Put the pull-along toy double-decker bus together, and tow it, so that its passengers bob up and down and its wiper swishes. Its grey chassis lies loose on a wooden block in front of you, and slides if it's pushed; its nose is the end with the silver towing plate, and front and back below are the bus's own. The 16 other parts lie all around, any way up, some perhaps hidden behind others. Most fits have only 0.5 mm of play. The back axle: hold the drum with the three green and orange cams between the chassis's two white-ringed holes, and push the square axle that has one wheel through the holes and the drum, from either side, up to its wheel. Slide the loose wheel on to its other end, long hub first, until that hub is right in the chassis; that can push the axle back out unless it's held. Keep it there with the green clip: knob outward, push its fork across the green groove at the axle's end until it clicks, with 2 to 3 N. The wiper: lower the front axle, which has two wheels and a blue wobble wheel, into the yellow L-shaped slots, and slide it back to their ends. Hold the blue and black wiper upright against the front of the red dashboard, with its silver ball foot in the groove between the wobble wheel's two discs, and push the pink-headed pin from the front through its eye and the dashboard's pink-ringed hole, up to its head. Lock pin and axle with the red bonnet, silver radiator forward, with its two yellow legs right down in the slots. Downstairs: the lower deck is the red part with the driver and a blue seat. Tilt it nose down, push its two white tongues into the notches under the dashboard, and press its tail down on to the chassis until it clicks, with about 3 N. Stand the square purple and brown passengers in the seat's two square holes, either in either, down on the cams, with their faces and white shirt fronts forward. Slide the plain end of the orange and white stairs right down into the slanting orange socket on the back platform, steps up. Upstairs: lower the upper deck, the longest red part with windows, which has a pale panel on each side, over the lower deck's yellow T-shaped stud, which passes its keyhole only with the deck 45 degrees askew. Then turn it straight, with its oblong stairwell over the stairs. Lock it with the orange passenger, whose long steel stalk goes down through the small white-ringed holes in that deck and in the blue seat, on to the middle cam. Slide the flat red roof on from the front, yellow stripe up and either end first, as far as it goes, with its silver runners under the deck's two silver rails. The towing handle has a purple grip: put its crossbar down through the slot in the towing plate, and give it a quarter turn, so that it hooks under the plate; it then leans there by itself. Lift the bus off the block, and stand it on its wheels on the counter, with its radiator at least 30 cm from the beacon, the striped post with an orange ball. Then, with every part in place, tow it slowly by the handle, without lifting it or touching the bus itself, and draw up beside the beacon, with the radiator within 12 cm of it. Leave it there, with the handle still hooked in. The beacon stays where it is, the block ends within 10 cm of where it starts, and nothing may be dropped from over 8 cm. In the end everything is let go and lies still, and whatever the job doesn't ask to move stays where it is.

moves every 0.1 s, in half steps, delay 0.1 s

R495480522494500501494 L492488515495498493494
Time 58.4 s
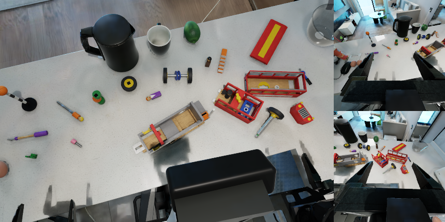C574 R594636263482530594598494521101 L433633236489527596599509509101

R491460545489500505493 L486478531488494486494
R487450559485498506500 L487470543484496482500
R478462562483496504493 L488476553484494484493
R466470564486492502494 L499480562484498484493
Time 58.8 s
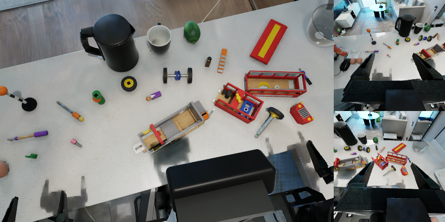C574 R593629271481535592598498521094 L431630242487535593599502513094

R474478567486500500500 L492486564481492488500
R468488567488500501494 L493494556485490492494
R467494540492494501494 L509496543491496495494
R465500538492494499500 L536500551491506493500
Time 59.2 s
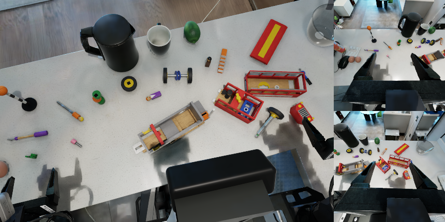C574 R588625282480542588598501522086 L427627252482545588598497522086

R468496549492498499500 L537498563489506493500
R450504561490496499495 L536504567488500497495
R448510560490498499495 L533506562490494499495
R445514554490496499500 L545510560490500499500
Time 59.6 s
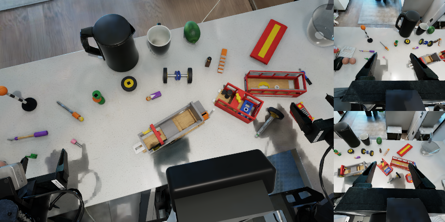C574 R581624291479547586597501523081 L433627263483551584597495522081

R444518550492498497495 L548512554492500501494
R440522547492498497495 L552514551494500501495
R439524541492496497500 L553514545494500501500
R460516527494498497500 L535510528
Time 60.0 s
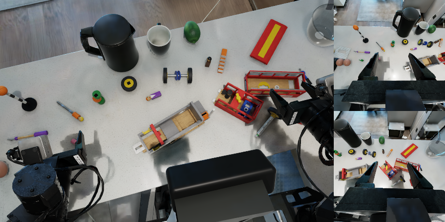C574 R571627300478551583597501525075 L441630273481555582597497524075

R467514520496498500495 L532508520498500502495
R470514517 L528506515500500500495
R470514517498498498500 L532508516
R472516513 L525506513500500500500
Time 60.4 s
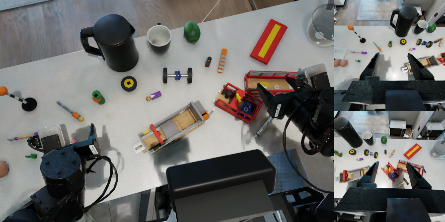C574 R565630304478553582597501526071 L447632277481556581597498524070

R478510512 L521504513
R483508510 L519502510500500502500
R485508508 L517502508
R485508508498500500500 L517502508
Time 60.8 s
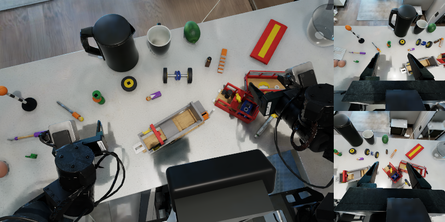C574 R561632306478554581596500526070 L450633279480556580597500525070

R483508508 L515502506
R485506508 L513502506
R491506505 L509500505
R496504503 L506500503
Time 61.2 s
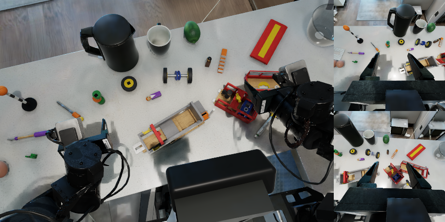C574 R559633307478555581596500527070 L452634280480556580597500524070

L504498500
L504498500
hold
hold
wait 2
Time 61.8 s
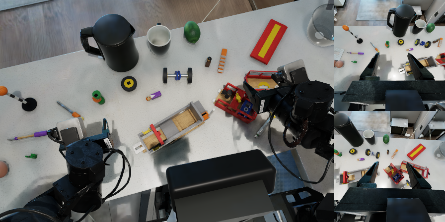C574 R558633307478555581596500527070 L453633281480556581597499524070

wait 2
L490524513500508500500
L479550526500518502500
L463572526497516506500
L469552510495506505500
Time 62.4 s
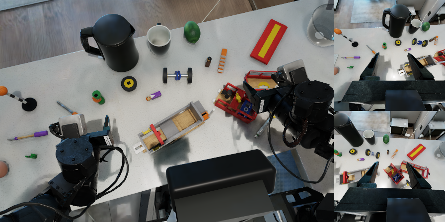C574 R558633307478555581596500526070 L453638285489555583599498514070

L470548515498508504493
L473552527502518500493
L462568528500516502500
L461574525498516504500
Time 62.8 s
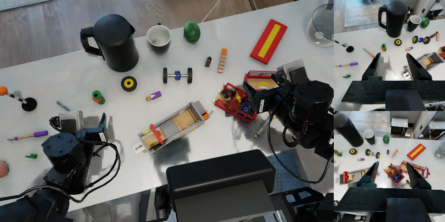C574 R558633307478555581596500526070 L449649290500553585600498501064

L462572528500518504500
L463570526498516504500
L460570527498516502493
L462566534500518502493
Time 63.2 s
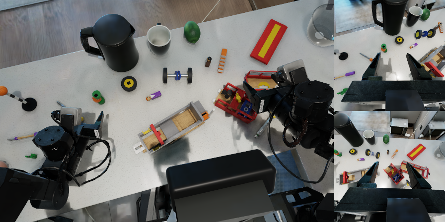C574 R558633307478555581596500526070 L444659296511552584599499488062

L461566536502516502495
L463564536502516502495
L464564534502518502500
L466558532502516502500
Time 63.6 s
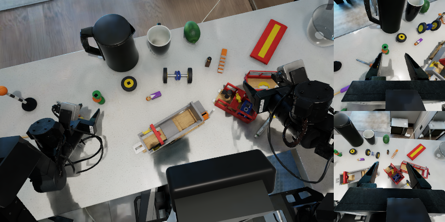C574 R558633307478555581596500526070 L440671302524551583596499473054

L473540521500508502500
L480532516500506500500
L482528514502510500500
L480532514502508502500
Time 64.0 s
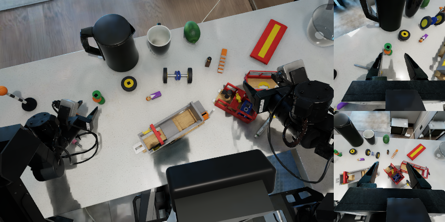C574 R558633307478555581596500526070 L436679307531550581594499465053

L482526512500506502500
L487520510500506500500
L487514508
L487514507500504502500
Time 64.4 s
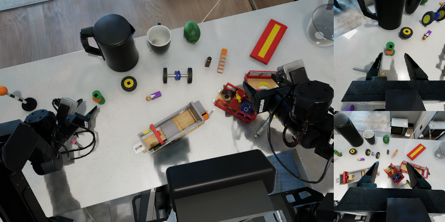C574 R558633307478555581596500526070 L434683309535550580592500460053

L489514505
L487514507500504500500
L489514505
L490508503
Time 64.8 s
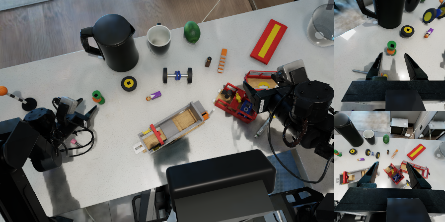C574 R558633307478555581596500526070 L433686310537550578590499457053

L494502499
L496500500
L496500500
L496500500
L496500500
L496500500
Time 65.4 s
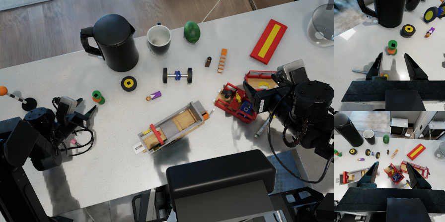C574 R558633307478555581596500526070 L433687310537550578590499457053

hold
hold
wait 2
L510510515
L521520529
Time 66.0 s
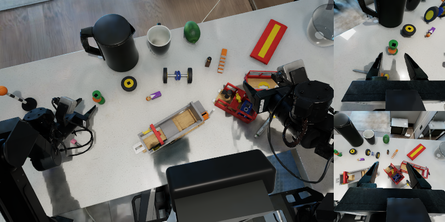C574 R558633307478555581596500526070 L432687311537550578591500458053

L527522529
L525520525
L517516522
L516512520498498498500
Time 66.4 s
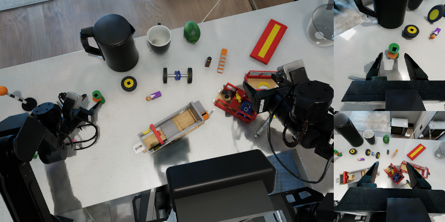C574 R558633307478555581596500526070 L435690316536550579591501458053

L514510516
L514508514
L509506509
L511506507
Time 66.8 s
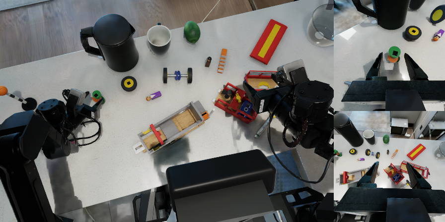C574 R558633307478555581596500526070 L436692319536550579591500458053

L511508509
L513508512
L509506507500500500460
L508502503500500500460
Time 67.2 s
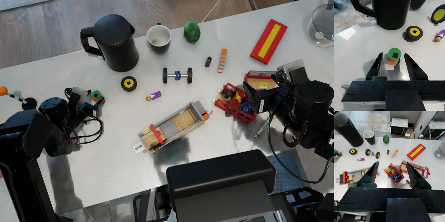C574 R558633307478555581596500526070 L437694321536550579591500459047

L506500501500500500460
L506500501500500500471
L506500501500500500471
L506500501500500498471
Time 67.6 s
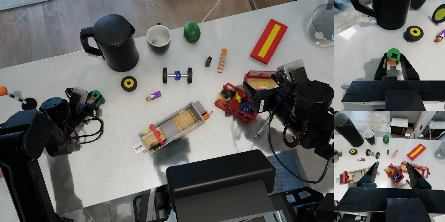C574 R558633307478555581596500526070 L437694321535551579591500459029

L504500500
hold
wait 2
L507468493492498501490
L512436487484496500490
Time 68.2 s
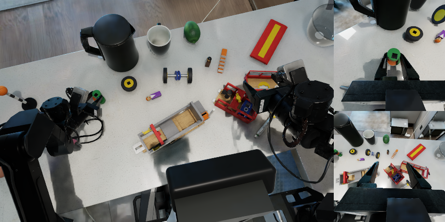C574 R558633307478555581596500526070 L438694320535552578591499459029

L520438486476494499490
L520462488472490501490
L524494481466488500490
L525500479466488500490
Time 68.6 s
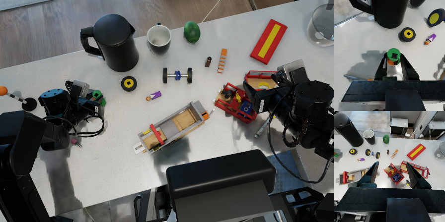C574 R558633307478555581596500526070 L441687317531566569594492466029

L525498479466490498490
L524498481466490498490
L524502481464490500490
L527506479464490500490
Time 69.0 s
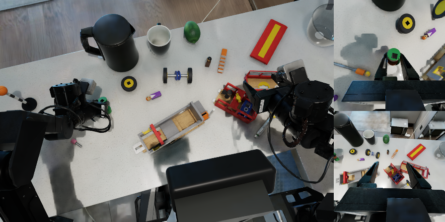C574 R558633307478555581596500526070 L446689311526582551596483478029

L526504481466490500490
L524502481466490500490
L525504479464490498490
L525506479464488498490
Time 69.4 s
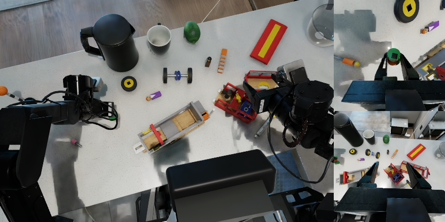C574 R558633307478555581596500526070 L451690306523593529597478491029

L524506481464488500490
L525506479464490500490
L524506481464490500490
L525506479464490500490
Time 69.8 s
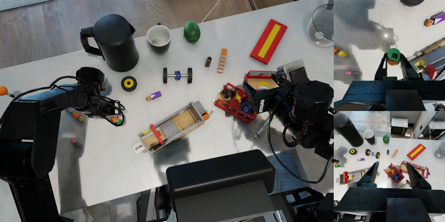C574 R558633307478555581596500526070 L455692300523597506597477506029

L515504490478494499490
L513504492482494498490
L514502488478492499490
L515502490478494499490
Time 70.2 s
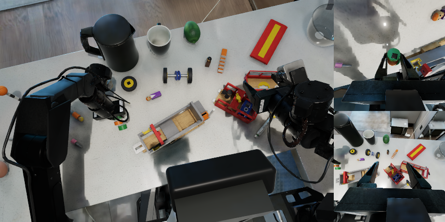C574 R558633307478555581596500526070 L459693297523597489596479516029

L511504495488498499490
L506504497490496499490
L509500491486494498490
L511500491486496500490
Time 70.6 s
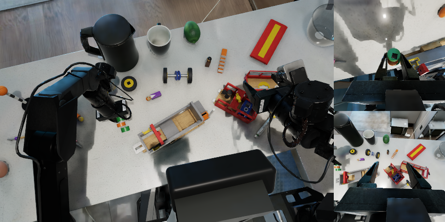C574 R558633307478555581596500526070 L461694295524595479596480522029

L511504489484496500490
L509504493486496498490
L504502498494498499490
hold
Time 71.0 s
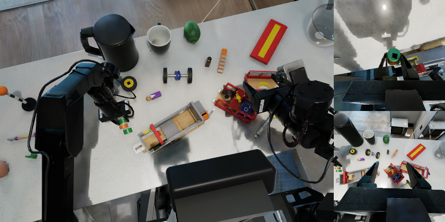C574 R558633307478555581596500526070 L463695293525592470595482526029

hold
L500496502
hold
hold
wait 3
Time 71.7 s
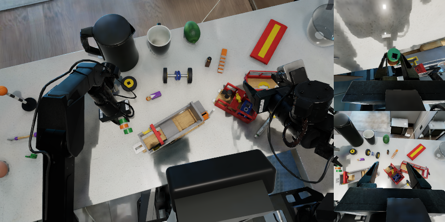C574 R558633307478555581596500526070 L463694293525592471595482526029

hold
L498512500
L496522500
L494526497
L495526493
L493522493
L492520497
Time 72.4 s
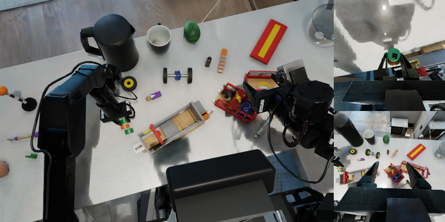C574 R558633307478555581596500526070 L463698293525592471595482526029

L492520497
L494520497
L494516497
L497510496
